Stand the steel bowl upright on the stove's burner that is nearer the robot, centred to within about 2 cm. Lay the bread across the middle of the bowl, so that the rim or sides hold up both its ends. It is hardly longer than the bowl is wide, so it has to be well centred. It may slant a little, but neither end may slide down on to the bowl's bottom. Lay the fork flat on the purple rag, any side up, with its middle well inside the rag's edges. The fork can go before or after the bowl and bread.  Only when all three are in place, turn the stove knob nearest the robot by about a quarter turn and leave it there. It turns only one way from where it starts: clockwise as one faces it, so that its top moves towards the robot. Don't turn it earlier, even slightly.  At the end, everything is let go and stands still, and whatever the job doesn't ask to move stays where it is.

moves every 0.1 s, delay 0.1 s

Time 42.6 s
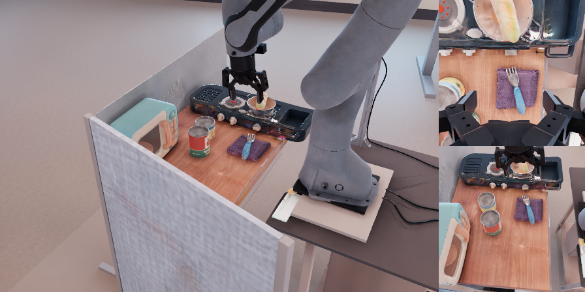C536 R520683560512599493587486453085e583552499

hold
hold
hold
hold
hold
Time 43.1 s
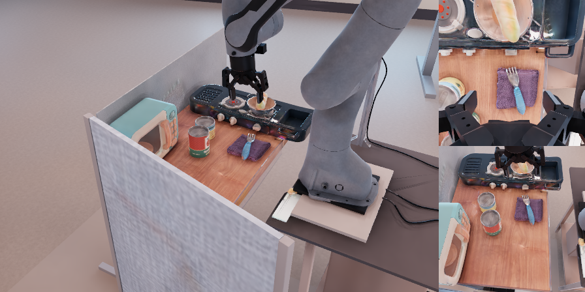C536 R520683560512599493587486453085e583552499

hold
hold
hold
hold
hold
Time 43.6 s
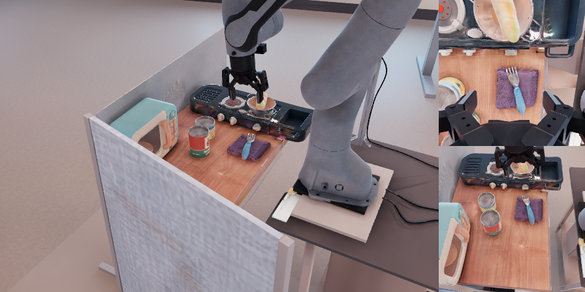C536 R520683560512599493587486453085e583552499

done
